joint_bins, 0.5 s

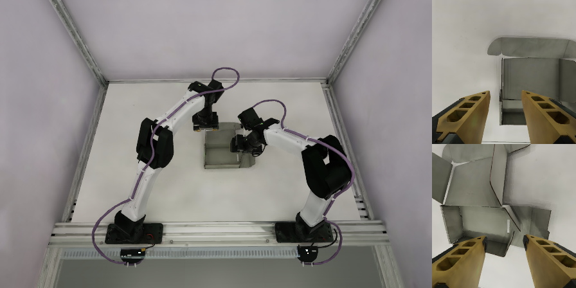R joints 30 102 66 -36 -8 31, 315 -95 66, 19 26 -95, 3 -96 -26, 54. L joints -33 137 127 -76 -2 -34, 408 51 84, 6 0 -100, 3 -100 0, 48. Camera -157 11 955, 49 0 -87, -1 -100 0

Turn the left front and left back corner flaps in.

128 128 128 128 128 128 149 128 132 107 148 128 127 136
